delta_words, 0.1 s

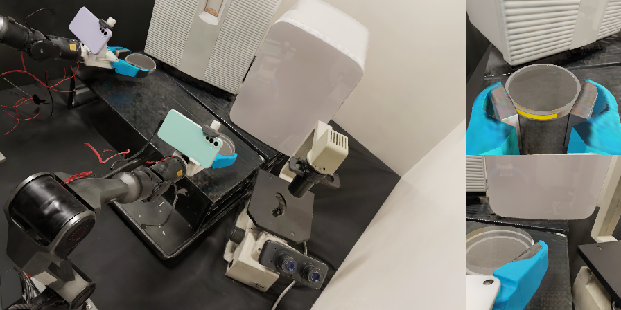R 192 642 688, 57 21 79, 81 1 -59, 98. L -85 645 969, 74 27 61, 64 -2 -77, 90. Camera 859, 24 67 70, 94 -34 0

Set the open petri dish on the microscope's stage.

R right 30 up 4 near 28 tipaway 1 cw 6 close 6 L left 8 down 14 away 13 tipaway 1 ccw 2 close 7
